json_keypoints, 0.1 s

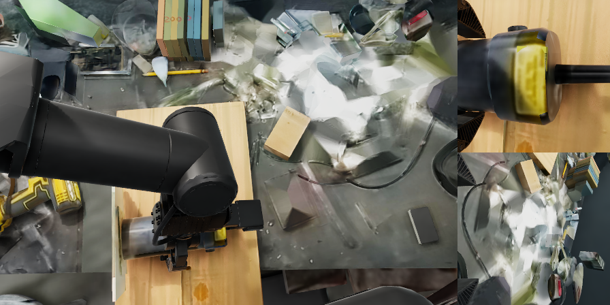R 257 -440 182, 73 31 -62, 37 -93 -2, 108. L 256 123 68, 1 27 -96, -100 8 1, 93. Camera 168 25 824, 29 -6 -96, -20 -98 0
{"right": {"points": [170.2, -477.0, 256.1, 233.3, -380.8, 183.6, 281.3, -499.4, 180.8]}, "left": {"points": [255.1, 90.9, 183.5, 199.6, 127.7, 68.8, 312.4, 118.9, 67.2]}}

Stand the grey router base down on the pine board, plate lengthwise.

{"left": {"points": [257.7, 89.1, 205.0, 219.1, 124.0, 89.4, 300.5, 117.4, 89.1]}}
